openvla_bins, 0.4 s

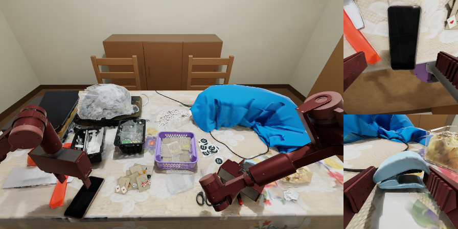R 351 233 735, 66 -18 73, 72 41 -56, 60. L -345 239 583, -1 80 60, 98 12 -15, 92. Base. Camera 651, 0 -80 -60

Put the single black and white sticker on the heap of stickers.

128 129 129 129 127 128 231 128 128 128 128 128 128 255 128 128 128
